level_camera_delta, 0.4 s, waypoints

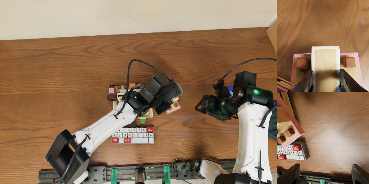R 247 705 189, -37 92 14, 89 39 -21, 59. L 120 742 247, 61 74 28, 42 -1 -91, 31. Camera 911, -1 94 35, 100 1 0

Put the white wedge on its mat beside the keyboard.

R514497495501497499501 L524484449505511495469
